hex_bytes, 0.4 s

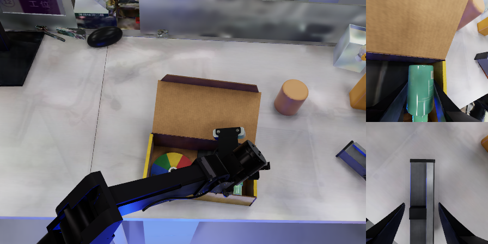R 568 815 358, -27 91 32, 75 -1 66, 66. L 199 808 359, 37 77 53, 92 -38 -8, 47. Camera 857, 6 86 51, 100 -7 0

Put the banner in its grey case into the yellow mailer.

8AB7AD6CB82C8007F3FFF7C67D68567FF8027FEFBA
